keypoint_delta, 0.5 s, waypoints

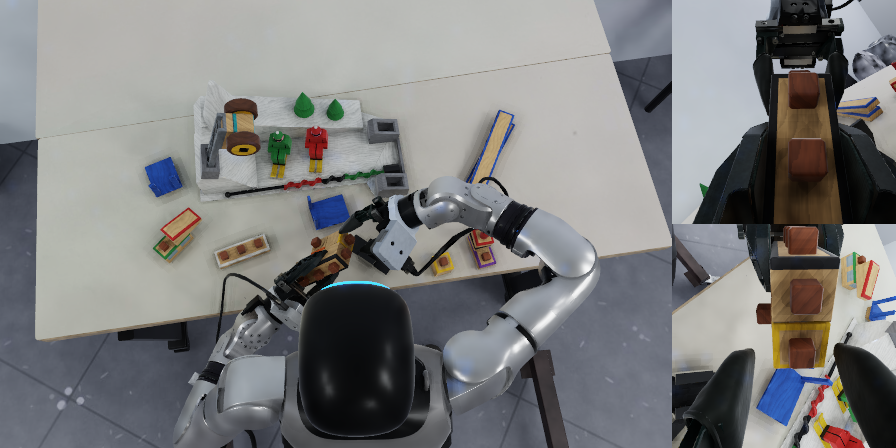R 28 878 258, -75 63 -20, -64 -60 48, 44. L -13 887 222, 74 -30 60, 63 61 -48, 31. Camera 1013, 0 95 31, 100 0 0

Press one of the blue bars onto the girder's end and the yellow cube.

R561501510461480541495476579 L500501501491490504509507491
